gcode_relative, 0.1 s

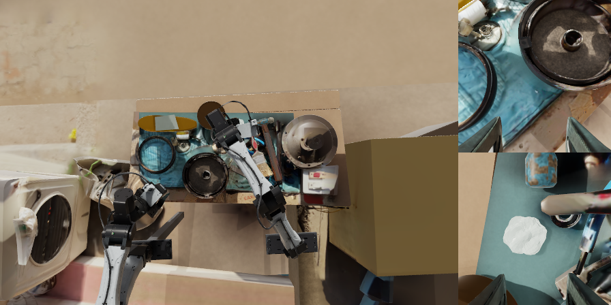R 476 -93 66, 26 -22 -94, -95 -22 -22, 43. L 251 193 152, 43 -51 -74, -72 -69 7, 46. Camera 330 -58 1259, 5 0 -100, -5 -100 0

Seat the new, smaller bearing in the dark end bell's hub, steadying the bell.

T1 G91 G1 X0.1 Y0.7 Z0.4 A0.0 B0.2 C0.2 S41.7
T2 G91 G1 X-0.6 Y-4.3 Z-5.7 A0.0 B-0.1 C-0.9 S45.6
